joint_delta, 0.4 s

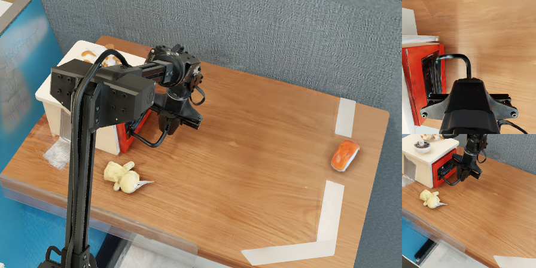R joints 1 24 11 17 54 -12, 356 43 46, 0 22 -98, 5 -97 -22, 7. Camera -219 -261 811, 58 25 -77, 39 -92 0

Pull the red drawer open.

R390512482485531410493
